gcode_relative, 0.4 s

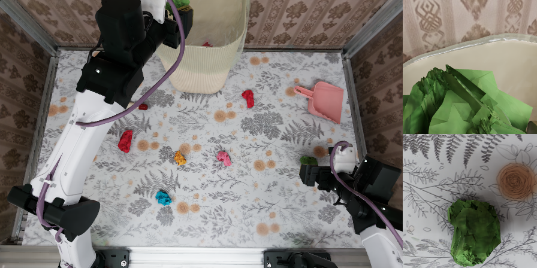R 285 -375 86, 50 -1 -87, 0 -100 1, 89. L 614 52 352, 89 -40 -22, -41 -91 0, 53. Camera 214 -14 750, 25 0 -97, 1 -100 0

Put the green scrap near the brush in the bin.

T1 G91 G1 X3.2 Y0.7 Z-13.1 A-0.1 B-0.1 C0.1 S89.9
T2 G91 G1 X0.4 Y-0.2 Z-0.7 A0.0 B0.0 C0.0 S80.4
